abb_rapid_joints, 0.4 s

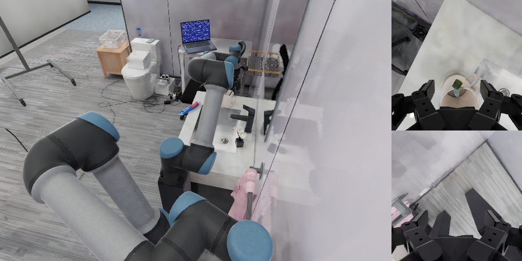R joints -203 -117 116 -89 -91 17, 324 -245 878, -1 0 -100, -64 -77 1, 85. L joints -275 -138 -59 -74 83 56, 233 1021 676, 12 -2 -99, 48 -88 7, 69. Camera 269 -397 1557, -16 70 -69, 97 23 0
T_ROB_R: MoveAbsJ [-202.9,-117.3,116.4,-88.7,-90.5,16.7], vmax, fine, tool0;
T_ROB_R: g_MoveTo 84.9;
T_ROB_L: MoveAbsJ [-275.0,-137.6,-58.6,-74.2,82.8,56.1], vmax, fine, tool0;
T_ROB_L: g_MoveTo 69.5;

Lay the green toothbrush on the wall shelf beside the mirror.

T_ROB_L: MoveAbsJ [-275.0,-137.5,-58.7,-74.1,82.8,56.1], vmax, fine, tool0;
T_ROB_L: g_MoveTo 4.9;
